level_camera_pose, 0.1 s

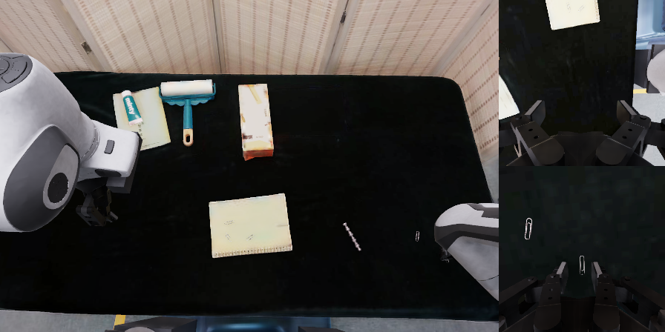R 505 835 99, -1 100 0, 100 1 -8, 30. L -252 578 182, -1 100 -6, -6 -6 -100, 85. Camera 867, -1 92 38, 100 1 0
R626709275499600500600501492030 L437645296499600494494494400085

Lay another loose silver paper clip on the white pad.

R627712275500600500600500493030
